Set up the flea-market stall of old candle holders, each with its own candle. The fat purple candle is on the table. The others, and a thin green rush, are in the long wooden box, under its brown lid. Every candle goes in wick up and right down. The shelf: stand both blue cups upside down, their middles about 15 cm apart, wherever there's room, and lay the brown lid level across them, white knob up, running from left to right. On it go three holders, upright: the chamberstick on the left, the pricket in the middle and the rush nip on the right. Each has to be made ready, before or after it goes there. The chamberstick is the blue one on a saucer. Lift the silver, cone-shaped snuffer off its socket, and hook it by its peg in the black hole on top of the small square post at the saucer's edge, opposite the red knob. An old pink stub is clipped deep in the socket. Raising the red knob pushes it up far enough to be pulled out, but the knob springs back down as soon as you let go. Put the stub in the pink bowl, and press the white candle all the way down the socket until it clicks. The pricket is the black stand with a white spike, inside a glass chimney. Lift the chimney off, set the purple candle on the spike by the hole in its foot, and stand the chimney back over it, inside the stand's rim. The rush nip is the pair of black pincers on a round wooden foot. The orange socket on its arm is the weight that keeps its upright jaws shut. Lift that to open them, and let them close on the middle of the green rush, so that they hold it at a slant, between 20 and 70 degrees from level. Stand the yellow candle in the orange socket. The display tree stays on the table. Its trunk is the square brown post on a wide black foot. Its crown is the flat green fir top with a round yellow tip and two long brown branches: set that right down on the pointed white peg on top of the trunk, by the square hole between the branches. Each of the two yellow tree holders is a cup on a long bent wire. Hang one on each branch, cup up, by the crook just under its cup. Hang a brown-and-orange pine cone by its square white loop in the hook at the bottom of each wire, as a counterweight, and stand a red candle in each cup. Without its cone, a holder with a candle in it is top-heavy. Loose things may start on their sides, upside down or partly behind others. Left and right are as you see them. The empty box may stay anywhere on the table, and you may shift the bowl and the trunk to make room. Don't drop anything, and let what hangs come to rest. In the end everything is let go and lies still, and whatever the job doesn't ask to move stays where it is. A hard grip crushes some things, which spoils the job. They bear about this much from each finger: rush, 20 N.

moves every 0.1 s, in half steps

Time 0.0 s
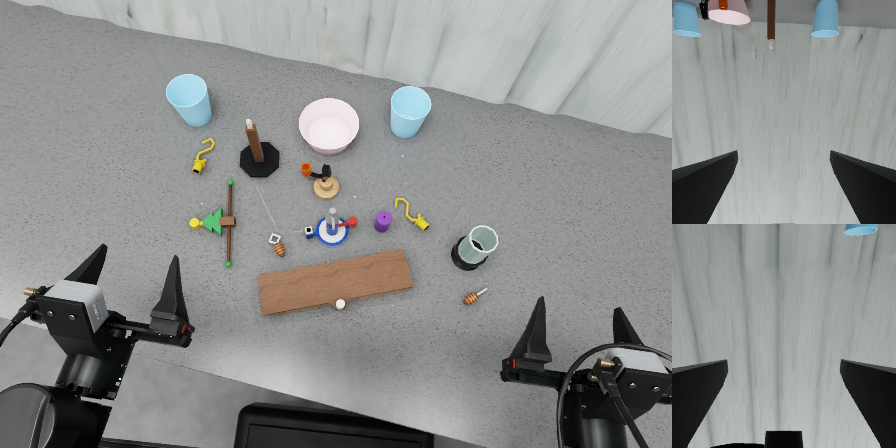C569 R569619272514506599401500514084 L444616286517508598401503517084

L498496503495500501500
L496494507489498503500
L494498522485498505500
L491508534482498508500
L491514551482500508500
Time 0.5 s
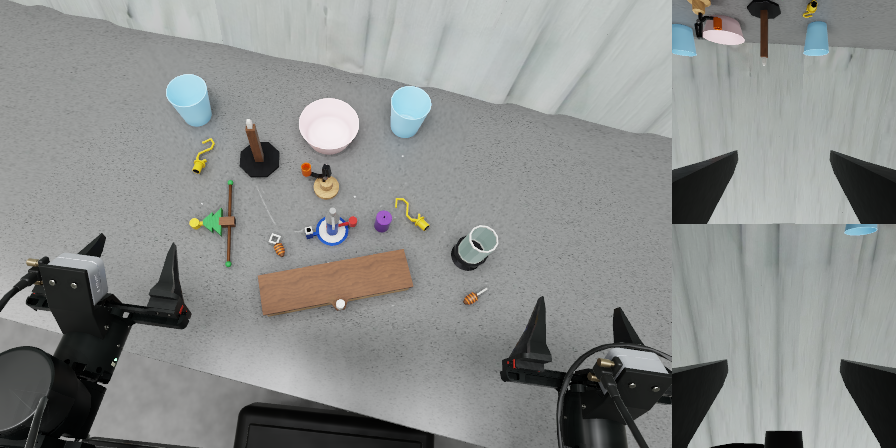C569 R569619272514506599401500514084 L442618291514522597401502514084

L490514561483500509500
L488520572483500509500
L487522578484500507500
L486528587483500506500
L485534593480500507500
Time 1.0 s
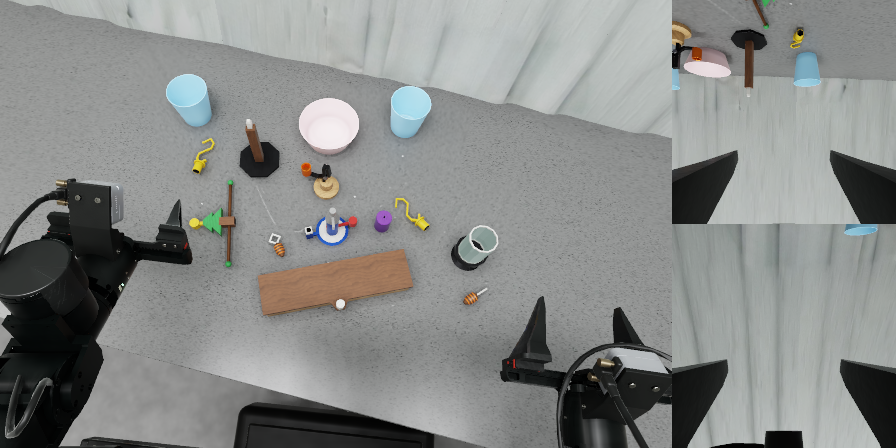C569 R569619272514506599401500514084 L438627310511542590401499512084

L483542604478500506500
L482552610474500505500
L481560616474500505500
L479566615473502503500
L480572613473502503500
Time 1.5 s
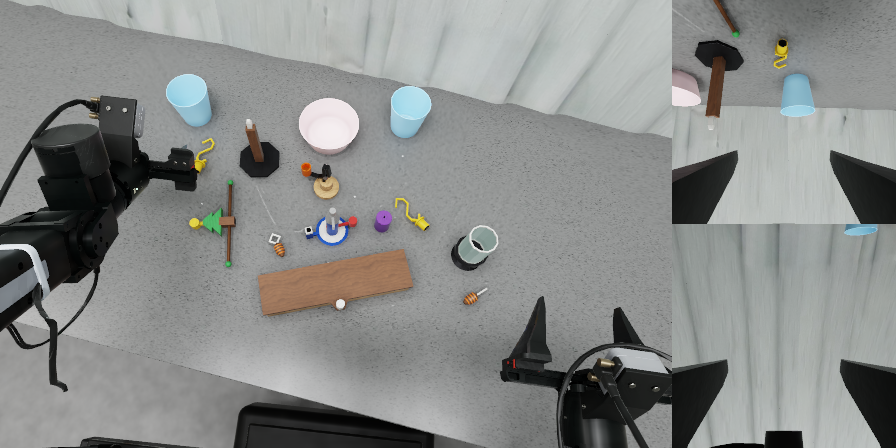C569 R569619272514506599401500514084 L433640338508560579401499512084

L483572613474500501500
L484574607477500500500
L483574601479500500500
L485568584486500501500
L492560569493502500500
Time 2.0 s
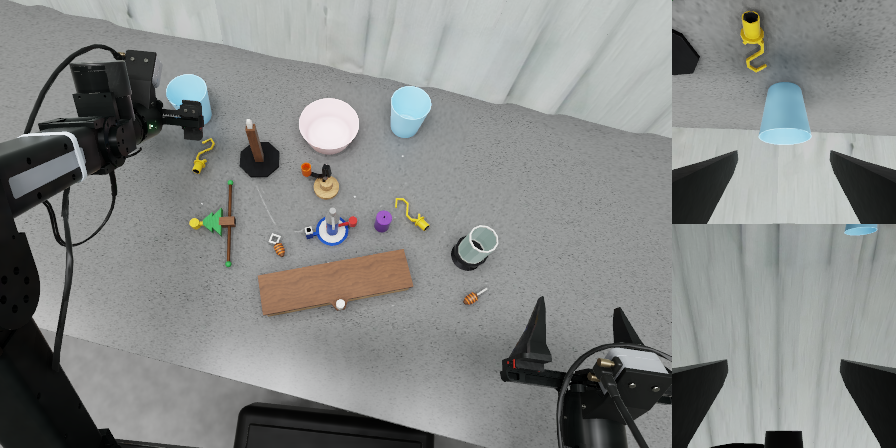C569 R569619272514506599401500514084 L429655364508570571401500511084

L497548549
L498540536
L500526516
L501518503
L501512498
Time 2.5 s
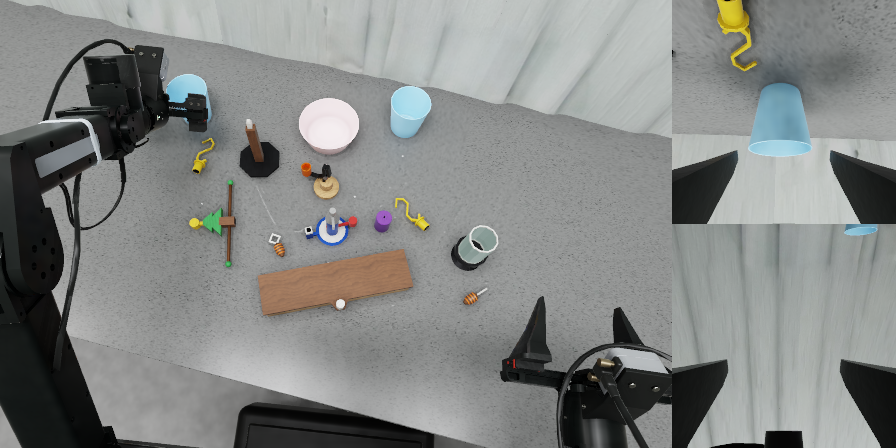C569 R569619272514506599401500514084 L429660370508571570401500511084

L501512498
L503512499
L500508500
L500504500
hold
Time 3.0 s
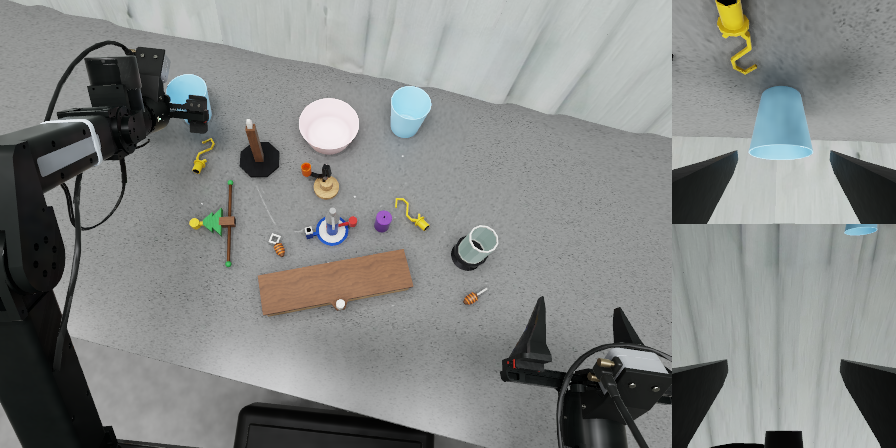C569 R569619272514506599401500514084 L429661370508571570401500512084

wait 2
L504520525
L508538549
L509544544
L507536532
L505526526
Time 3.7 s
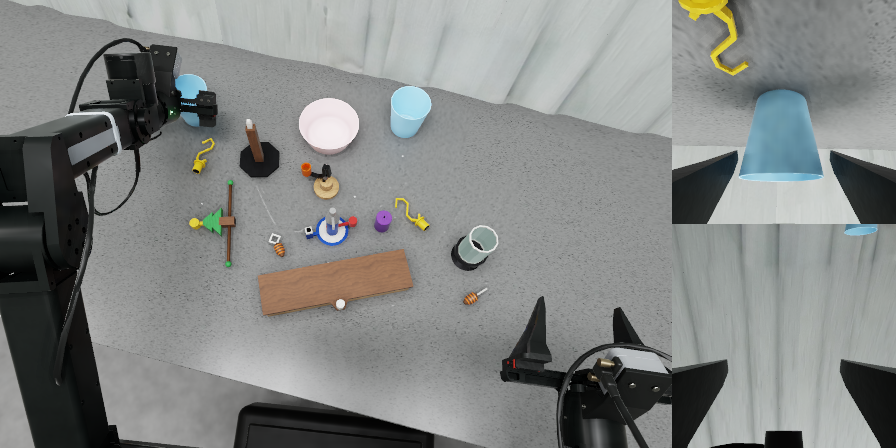C569 R569619272514506599401500514084 L430669379509571570401500513084

L502522524
L503520515
L504514509
L501508505500498500468
L501502503500498500468
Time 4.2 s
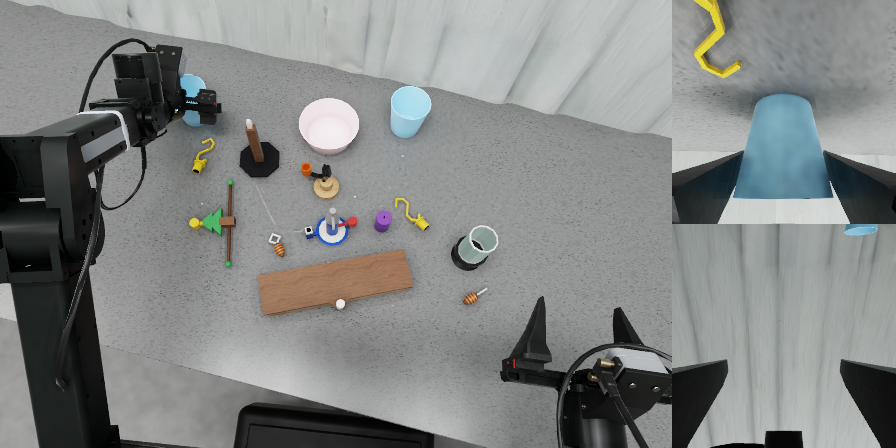C569 R569619272514506599401500514084 L431672382509571570401500513071

L500500500500498500481
L500500500500498500483
L500488500500498500483
L502474501500498500483
L501444498499498497490
L502414501499498495490
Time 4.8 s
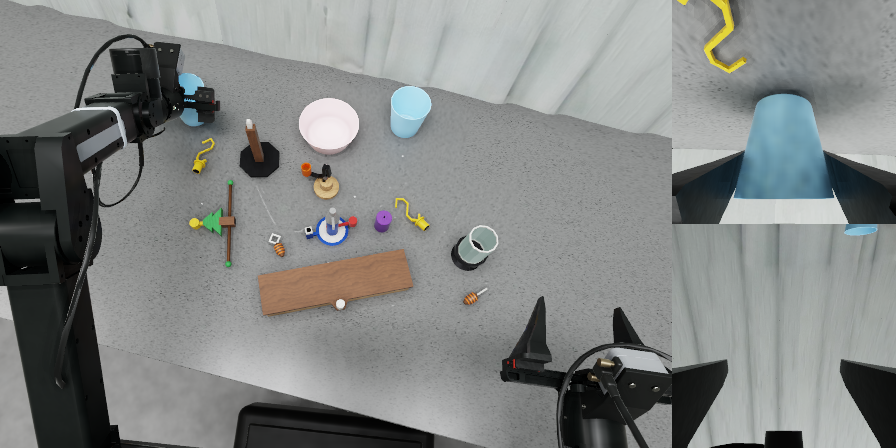C569 R569619272514506599401500514084 L431668381509573568401501512070

L516380493497494482490
L527368478490490469490
L549376457482486455490
L568388440476482449490
L586408425470478445490
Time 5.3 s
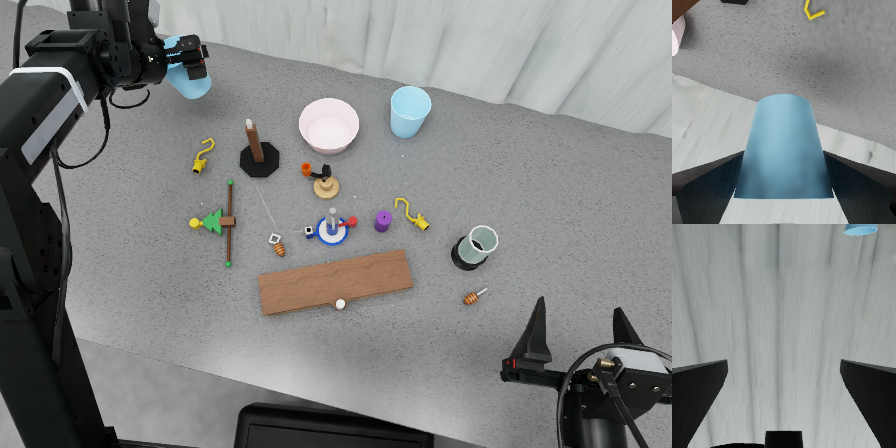C569 R569619272514506599401500514084 L439640374523575562405530499070

L600420417466478443490
L604434410459476444490
L605446408456474444490
L605458404451472448490
L608464403449470452490
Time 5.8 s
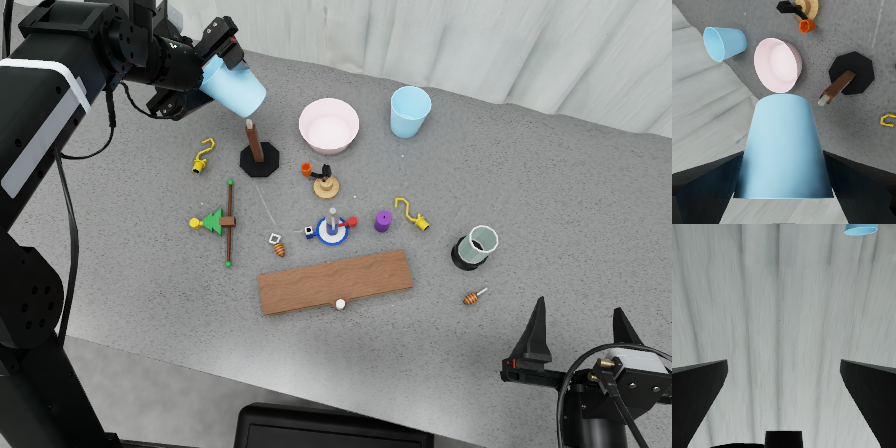C569 R569619272514506599401500514084 L465627353545578543428560466070

L609474401446468454490
L609480401444468458490
L608490403439468462490
L607496405437466465490
L605508404432466470490
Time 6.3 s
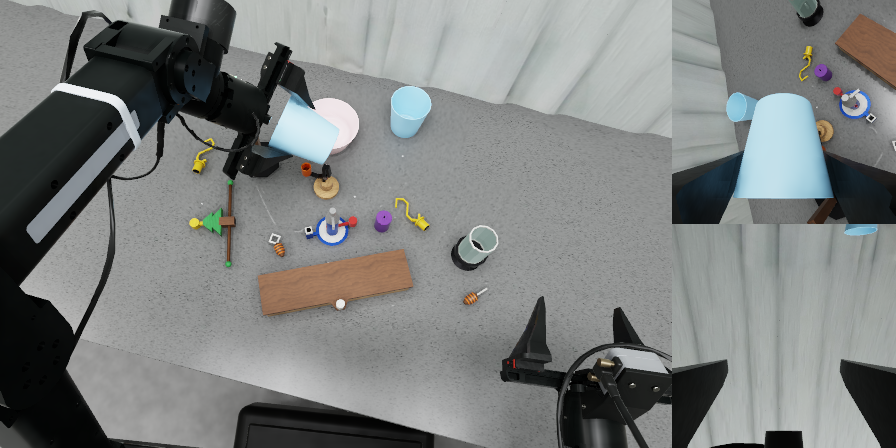C569 R569619272514506599401500514084 L492626330560577519459551424070

L604516406428466472490
L592532415429466479490
L582542427431468483490
L557554450443472490490
L535560467453478493490
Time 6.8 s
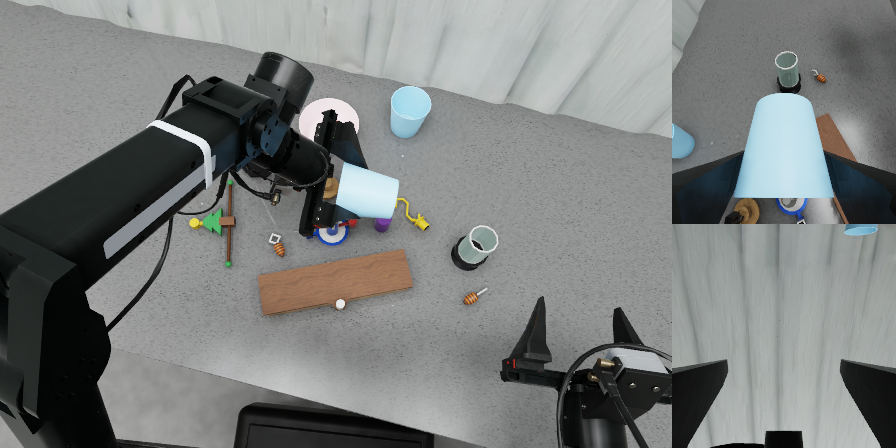C569 R569619272514506599401500514084 L511636312569572495484509402070

L514546487471486497490
L507532495485494498490
L504512498
L502502497
L500498496
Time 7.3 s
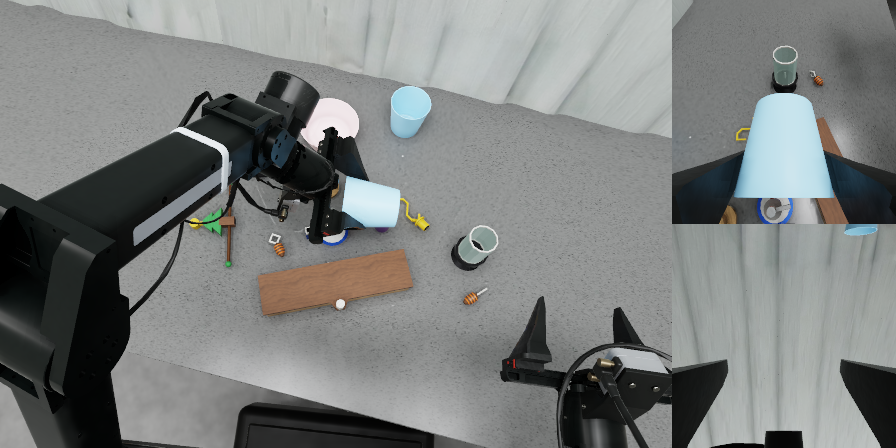C569 R569619272514506599401500514084 L512642312570571492488500401070

L500498496
L499498497
hold
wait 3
R491494499497498517500
R484490500493496531500
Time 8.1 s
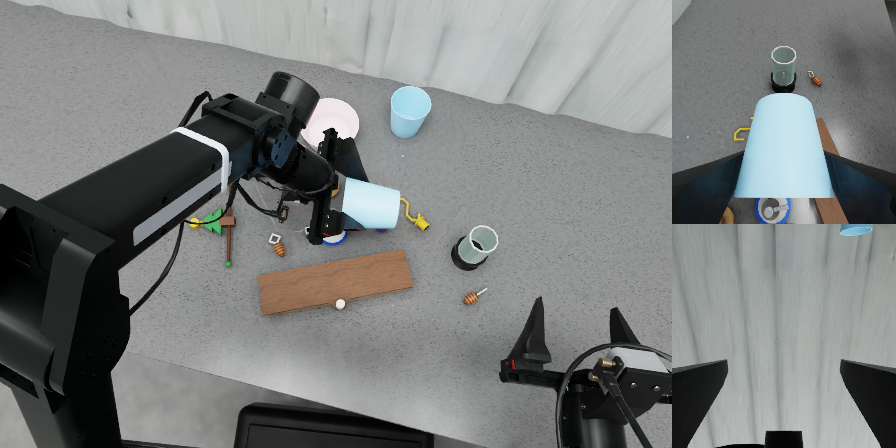C569 R568618272512508599401495513084 L512642311570571491488499401070

R463496511489494554500
R446510522485494570500
R431522534484494583500
R425524544485496589500
R423522548489498586500
